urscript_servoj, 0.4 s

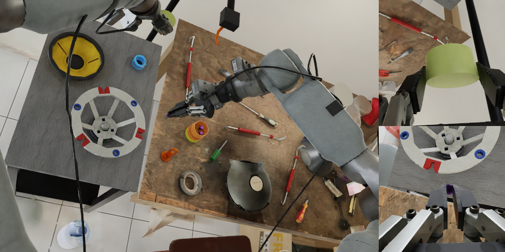R joints 26 49 -70 80 43 -19 -70, 469 -50 158, -21 51 -83, 97 20 -12, 10. L joints -39 -59 86 -73 85 -29 -13, 699 27 217, 45 -54 -71, 77 64 0, 55. Camera 82 235 926, 40 -37 -84, 11 -89 44
servoj([0.4616, 0.8591, -1.2238, 1.3962, 0.7498, -0.3393, -1.2138]) # right
rq_move(229) # right
servoj([-0.6769, -1.0332, 1.4969, -1.2684, 1.4922, -0.5073, -0.2308]) # left
rq_move(116) # left

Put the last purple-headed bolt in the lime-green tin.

servoj([0.5103, 0.7823, -1.2970, 1.4311, 0.7325, -0.3663, -1.1609]) # right
rq_move(255) # right
rq_move(219) # left
